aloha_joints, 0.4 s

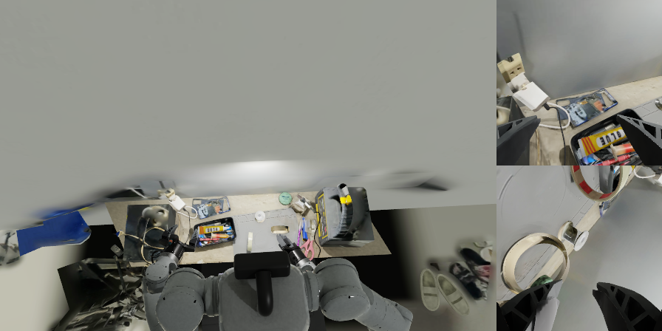R joints -123 -46 49 -97 -93 26 -15, 224 -129 124, 81 43 -41, 10 59 80, 36. L joints 144 -79 -116 -122 -10 13 -33, 258 286 225, 78 -25 -57, -29 -96 3, 79. Camera 12 28 1473, 39 -2 -92, -6 -100 -1
[2.509, -1.387, -2.019, -2.129, -0.175, 0.226, -0.576, 1.00, -2.149, -0.807, 0.860, -1.699, -1.631, 0.462, -0.254, 0.46]

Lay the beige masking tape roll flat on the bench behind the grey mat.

[2.509, -1.387, -2.019, -2.129, -0.175, 0.226, -0.576, 1.00, -2.107, -0.856, 0.832, -1.599, -1.654, 0.447, -0.337, 0.38]
